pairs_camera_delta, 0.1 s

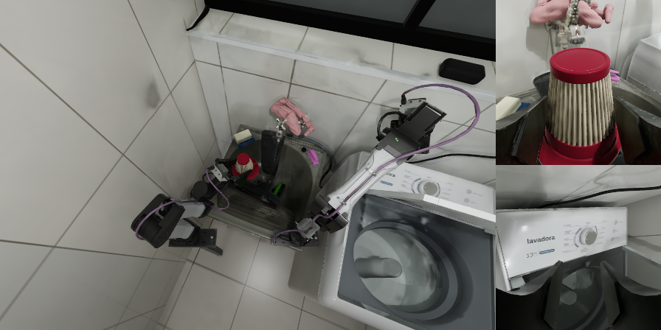R 534 -63 667, 73 -17 67, 69 10 -72, 44. L -19 -1 861, 73 -68 1, 63 68 -37, 73. Camera 970, -2 -46 -89

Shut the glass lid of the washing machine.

R: position x=+17 y=-12 z=-58 rotation rx=+5.0 ry=+11.5 rz=-0.7 grip=+1 | L: position x=-1 y=-2 z=-5 rotation rx=+1.0 ry=+0.4 rz=-0.4 grip=-33
